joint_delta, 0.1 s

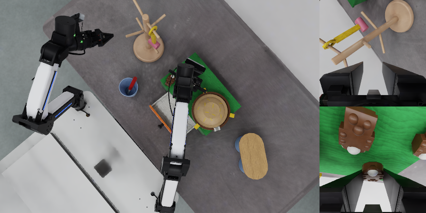R joints 42 130 122 -51 14 20, 447 39 128, 51 15 -85, -30 95 -1, 34. L joints 28 55 68 -54 32 -36, 278 342 290, 79 -17 -59, -40 58 -71, 34. Camera 176 -70 1286, 7 9 -99, 75 -66 0

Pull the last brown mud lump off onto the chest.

R499506486517493496493 L500500500500500500501
